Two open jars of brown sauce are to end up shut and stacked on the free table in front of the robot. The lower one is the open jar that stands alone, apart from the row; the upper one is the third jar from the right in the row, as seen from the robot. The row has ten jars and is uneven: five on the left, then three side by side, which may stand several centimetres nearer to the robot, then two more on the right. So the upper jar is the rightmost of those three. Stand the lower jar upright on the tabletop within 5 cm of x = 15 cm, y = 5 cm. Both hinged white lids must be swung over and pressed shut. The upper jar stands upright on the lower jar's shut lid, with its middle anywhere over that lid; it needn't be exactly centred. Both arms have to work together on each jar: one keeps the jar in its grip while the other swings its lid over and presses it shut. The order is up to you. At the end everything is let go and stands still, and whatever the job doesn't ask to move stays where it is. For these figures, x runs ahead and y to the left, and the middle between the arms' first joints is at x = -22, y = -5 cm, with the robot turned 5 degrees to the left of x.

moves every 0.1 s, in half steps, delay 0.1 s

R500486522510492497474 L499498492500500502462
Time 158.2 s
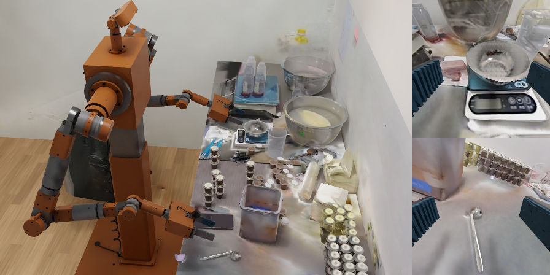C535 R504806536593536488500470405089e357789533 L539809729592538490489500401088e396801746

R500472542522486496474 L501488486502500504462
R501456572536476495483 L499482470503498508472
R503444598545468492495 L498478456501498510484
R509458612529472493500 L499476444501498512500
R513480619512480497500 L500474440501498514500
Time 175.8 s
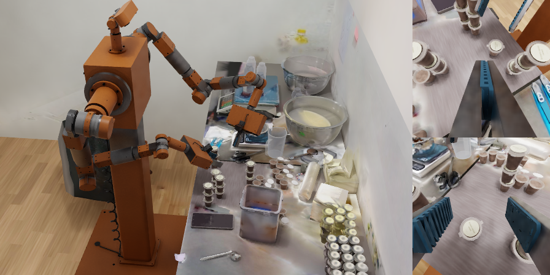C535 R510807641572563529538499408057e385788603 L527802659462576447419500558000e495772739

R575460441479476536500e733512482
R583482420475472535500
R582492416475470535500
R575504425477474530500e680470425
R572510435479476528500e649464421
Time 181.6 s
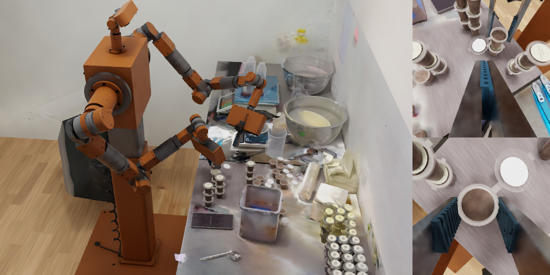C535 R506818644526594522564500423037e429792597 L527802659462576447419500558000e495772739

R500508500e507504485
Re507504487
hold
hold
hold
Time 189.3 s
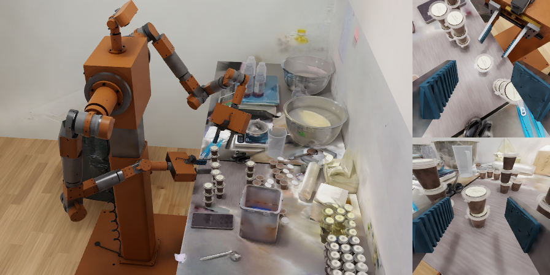C535 R498816641592526531532501405056e370798567 L511795652467583455419500559056e491776732

hold
hold
hold
hold
hold
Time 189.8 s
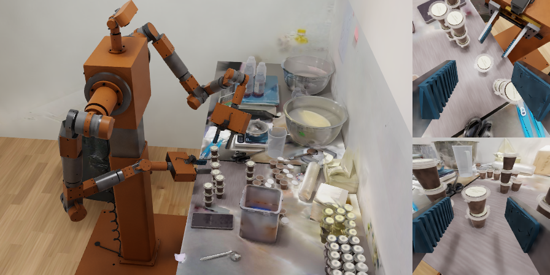C535 R498816641592526531532500405056e370798567 L511795652467583455419500559056e491776732

hold
hold
hold
hold
hold
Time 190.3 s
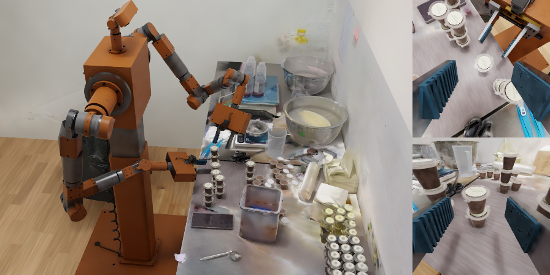C535 R498816641592526531532500405056e370798567 L511795652467583455419500559056e491776732

hold
hold
hold
hold
hold
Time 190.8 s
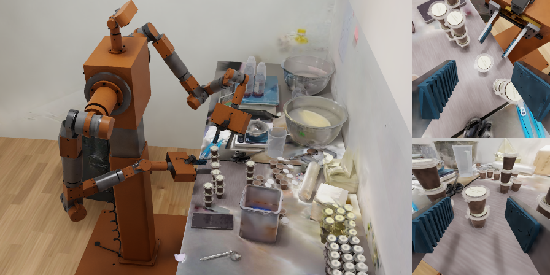C535 R498816641592526531532500405056e370798567 L511795652467583455419500559056e491776732

done
